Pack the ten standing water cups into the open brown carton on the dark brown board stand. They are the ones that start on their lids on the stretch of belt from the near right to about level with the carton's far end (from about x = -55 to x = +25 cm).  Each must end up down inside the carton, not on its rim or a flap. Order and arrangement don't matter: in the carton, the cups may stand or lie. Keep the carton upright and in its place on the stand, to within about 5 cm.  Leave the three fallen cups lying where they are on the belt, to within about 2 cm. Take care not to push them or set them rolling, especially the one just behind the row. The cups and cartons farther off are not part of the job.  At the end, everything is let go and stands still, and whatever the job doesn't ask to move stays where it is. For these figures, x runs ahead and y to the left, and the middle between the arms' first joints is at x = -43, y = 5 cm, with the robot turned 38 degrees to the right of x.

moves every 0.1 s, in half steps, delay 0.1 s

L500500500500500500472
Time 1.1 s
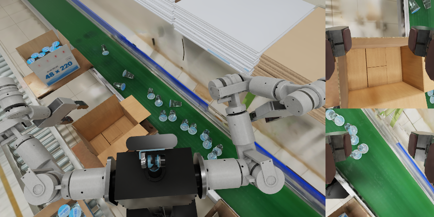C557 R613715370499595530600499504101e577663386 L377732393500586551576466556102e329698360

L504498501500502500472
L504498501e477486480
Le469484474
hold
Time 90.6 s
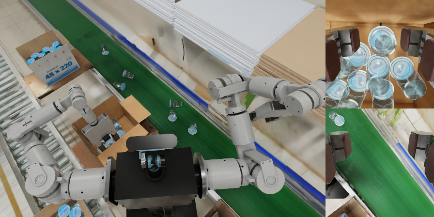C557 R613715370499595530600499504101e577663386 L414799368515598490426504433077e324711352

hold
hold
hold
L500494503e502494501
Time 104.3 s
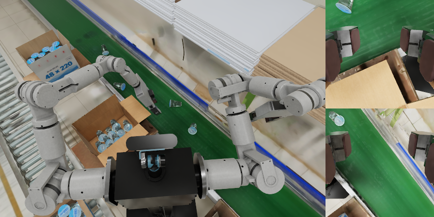C557 R613715370499595530600499504101e577663386 L492764419535593510524501403078e395639354

L737574438501538476500e602610551
L680550440500526480500e577588531
L606528455498514489500e546554515
L538514479498504496500e516522505
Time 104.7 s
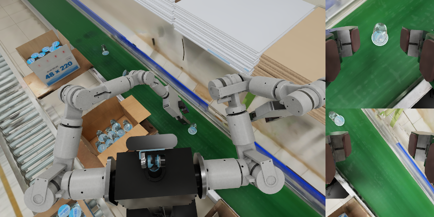C557 R613715370499595530600499504101e577663386 L536778408550587500499501400078e415659364

L508504496
hold
hold
hold
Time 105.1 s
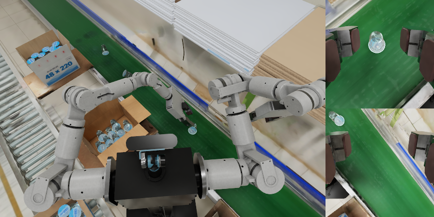C557 R613715370499595530600499504101e577663386 L540778407551586500498501400078e418662365

L505516504e505514506
L513560512500502500500e516554519
L524606515499506502500e528598529
L530630507e536622529
L528620496499504502500e530612517
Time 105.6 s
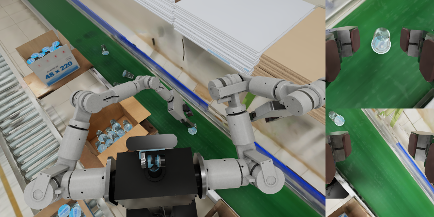C557 R613715370499595530600499504101e577663386 L543793411551586499496501400078e420674369

L522582491e522580507
L510536493e512532501
L502508497
hold
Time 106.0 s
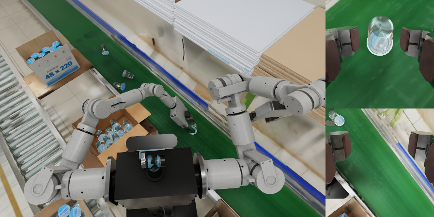C557 R613715370499595530600499504101e577663386 L546807410550587497495500400078e424688371

hold
hold
L500498500500500500460
L501498498500500500460
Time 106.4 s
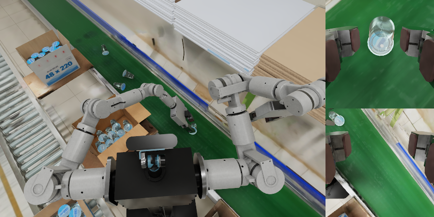C557 R613715370499595530600499504101e577663386 L546807410550587498495500400061e424688371

L500500500500500500468
L502498501500500500476
L501498498500500500485
L500500500500500500495
